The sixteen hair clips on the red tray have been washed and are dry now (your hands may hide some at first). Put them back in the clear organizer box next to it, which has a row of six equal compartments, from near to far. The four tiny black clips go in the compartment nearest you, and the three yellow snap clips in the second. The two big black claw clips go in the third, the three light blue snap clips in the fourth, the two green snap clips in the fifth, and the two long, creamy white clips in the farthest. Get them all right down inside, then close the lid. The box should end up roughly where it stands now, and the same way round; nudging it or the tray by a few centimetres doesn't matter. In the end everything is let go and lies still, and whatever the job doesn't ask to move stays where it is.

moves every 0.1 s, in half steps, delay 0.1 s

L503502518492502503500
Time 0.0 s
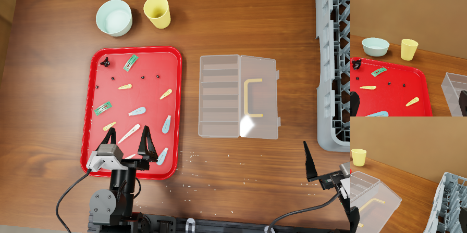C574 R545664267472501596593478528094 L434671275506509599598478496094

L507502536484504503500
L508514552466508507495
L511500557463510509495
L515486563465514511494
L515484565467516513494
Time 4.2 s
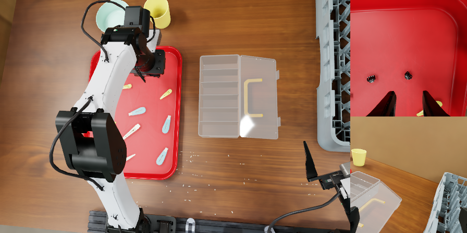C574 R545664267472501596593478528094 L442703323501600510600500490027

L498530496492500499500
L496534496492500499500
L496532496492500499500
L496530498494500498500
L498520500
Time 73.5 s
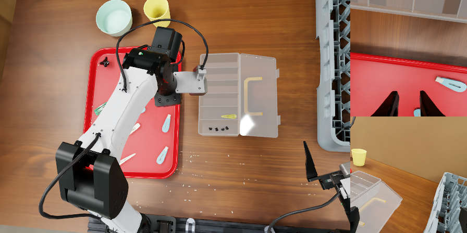C574 R545664267472501596593478528094 L454694303501600506508506401022

L437502515
L439504515500504500505
L433508519500504500505
L418512526500502500500
L438506523
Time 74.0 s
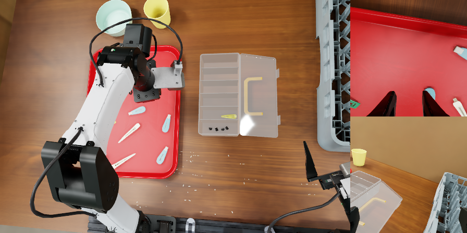C574 R545664267472501596593478528094 L441695307500600506512506401027

L442508525502504500500
L438512527502504500500
L424518530502500500500
L441514521
L451514518
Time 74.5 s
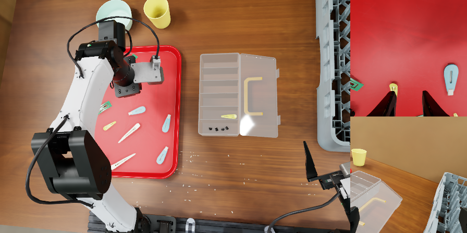C574 R545664267472501596593478528094 L426699312499600505516505401027

L457514519502504500500
L456518522
L459518517
L471510510
L477508510502504500500
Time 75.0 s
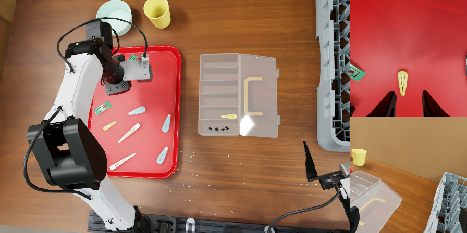C574 R545664267472501596593478528094 L419703314499600505517505402027

L479506510
L479510510
L477510508
L479510508
L479508510
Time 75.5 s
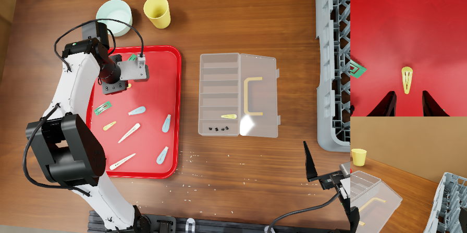C574 R545664267472501596593478528094 L416705315498600505517505402027

L481508508
L485504507
L488502505
L490500505
L492500503
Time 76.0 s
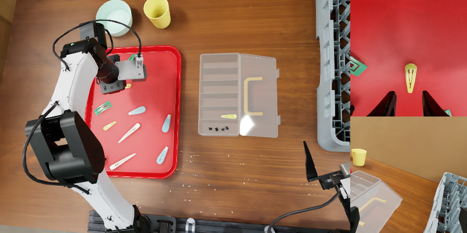C574 R545664267472501596593478528094 L415706316498600505517505401027

L492500503
L494500502
hold
hold
hold
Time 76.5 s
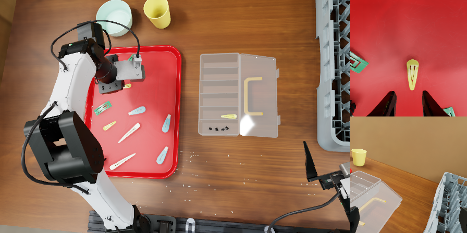C574 R545664267472501596593478528094 L413706317498600505515506401027

hold
L502508500
L502518498496500498500
L504526494492502499500
L503532492490502499500
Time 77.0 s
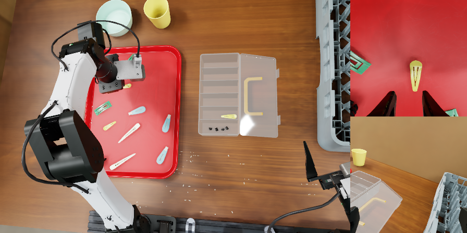C574 R545664267472501596593478528094 L413707317498600506515506401027

L504530494492502499500
L504526496494502498500
L504522496494500498500
L502520498494500498500
L502512500
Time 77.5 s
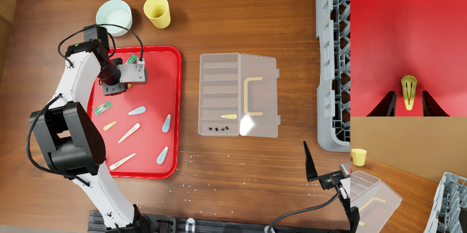C574 R545664267472501596593478528094 L413714316499600500514500401027

L502504498
L504504496498500498495
L504504496498500498495
L504504496498500498494
L504504494498500498494
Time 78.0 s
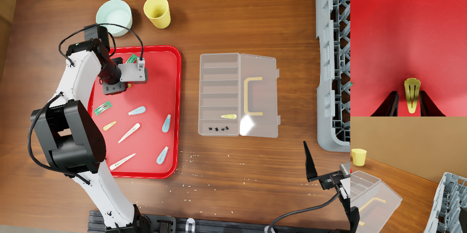C574 R545664267472501596593478528094 L413714317499600500514500401021

L504504496498500500494
L502504496498500500494
L502504496498500500494
L502504496498500500495
L502504496498500500495
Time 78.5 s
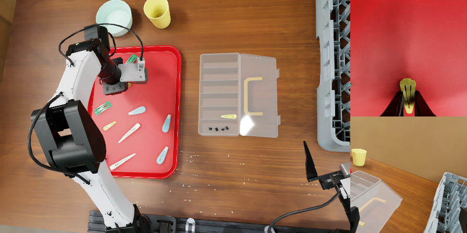C574 R545664267472501596593478528094 L413714316500600499514499401012

L502504496498500500495
L502504498498500500495
L502490498502500500507
L500478500506500502500
L500454502512500501500
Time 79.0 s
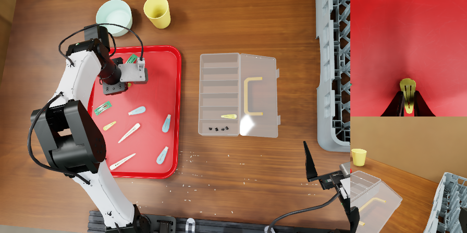C574 R545664267472501596593478528094 L413714316500600499514499401011

L500430502518500503500
L510404497516502503500
L520384496516502503500
L535372487514504501500
L551366486516506499500
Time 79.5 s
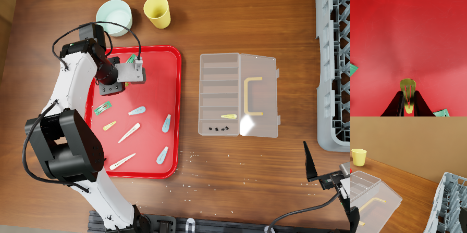C574 R545664267472501596593478528094 L414706314499600501513501401011

L565380485518506499500
L573400484520504498500
L576420472516502499500
L554448470508500497500
L553464462
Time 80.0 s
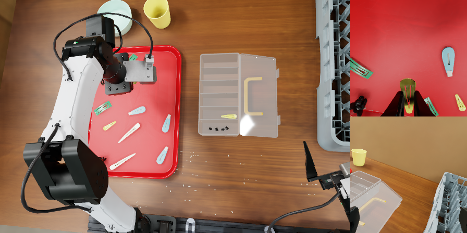C574 R545664267472501596593478528094 L427690310500600507506507400011

L561474457504500498500
L574472450506500498500
L557468465508500497500
L553468466510498497500
L561472461510498497500
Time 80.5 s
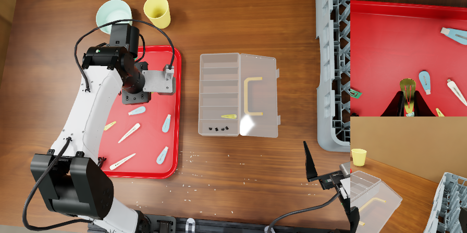C574 R545664267472501596593478528094 L439689303501600505503505400011

L572474452508500497500
L556474468510498497500
L552478472510496497500
L562482467508496497500
L575482460508498495500
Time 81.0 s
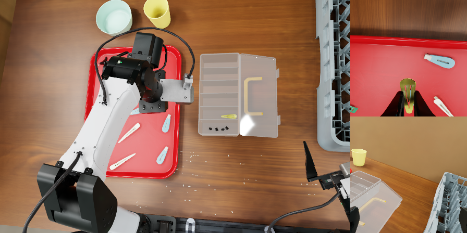C574 R545664267472501596593478528094 L453689296503600505499505400011

L554480470508498497500
L552482476508496497500
L560486477508496495500
L572492474508498495500
L568498477506498498500
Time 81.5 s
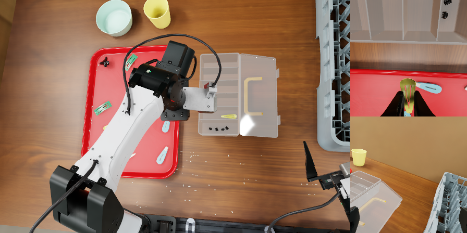C574 R545664267472501596593478528094 L466690292504600507496507400011

L557502484506496498500
L545504490504496498500
L534506493
L522502496
L522498500504496500500
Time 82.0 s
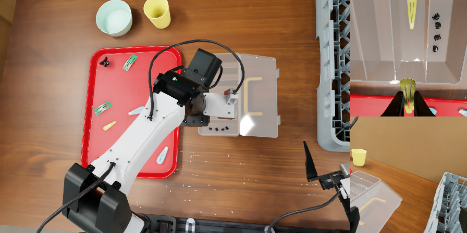C574 R545664267472501596593478528094 L477692288506600507495507400011

L522494502506496500500
L524492504506496500500
L523490506506496500500
L523488508508496497500
L523486510508496497500
